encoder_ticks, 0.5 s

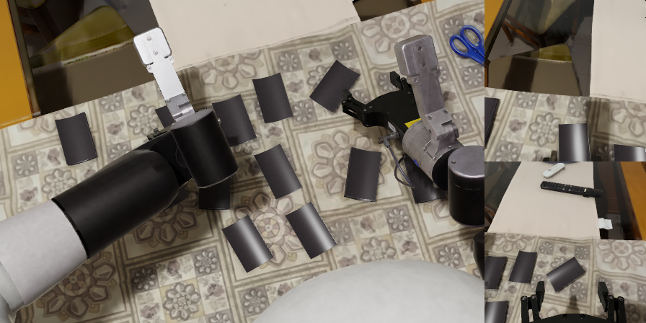R joints -7 19 1 -125 29 60 -10, 466 -222 136, 81 13 -58, 15 -99 -2, 69. L joints -71 20 95 -83 -130 1 71, 512 68 47, 49 11 -86, 23 -97 1, 60. Camera 110 61 1080, 30 -7 -95, -23 -97 0
1972,2267,2063,631,2373,2733,1939,69,1244,2271,3128,1101,566,2065,2857,60

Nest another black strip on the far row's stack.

1972,2267,2063,631,2373,2733,1939,69,1234,2251,3143,1116,547,2052,2858,60
